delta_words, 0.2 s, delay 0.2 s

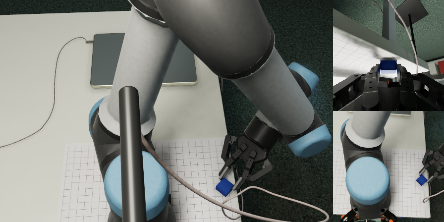R 154 890 446, -53 64 -56, 73 0 -68, 31. Camera 918, 0 81 59, 100 0 0

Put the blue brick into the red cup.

R right 2 up 36 away 9 ccw 1 close 31
